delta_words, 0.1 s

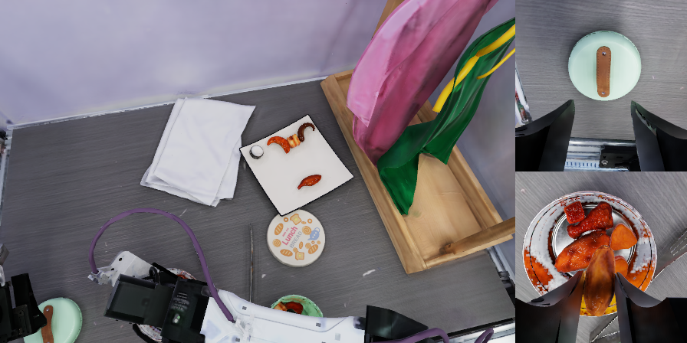R -160 694 49, -42 88 22, 48 0 88, 33. L -428 667 10, -7 96 28, 96 -1 27, 57. Camera 769, 0 90 43, 100 0 0

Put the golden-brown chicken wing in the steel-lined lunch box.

R right 5 down 7 near 1 tipaway 1 tipleft 1 close 33 L right 0 tipaway 0 open 1
